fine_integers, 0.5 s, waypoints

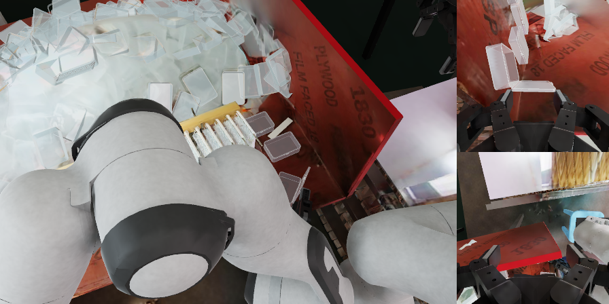R 287 -415 431, -1 1 -100, -100 -1 1, 85. L 209 -217 67, 87 -46 -16, 8 -19 98, 53. Camera -111 29 900, 50 -11 -86, -22 -98 0
28664,-41549,43106,22249,-22122,-174,8491,20890,-21653,6694,16157,8405,8852,5294

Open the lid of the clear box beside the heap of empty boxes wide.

28655,-41566,43106,22250,-22116,-176,8491,20653,-21708,5937,16110,8333,8899,8480
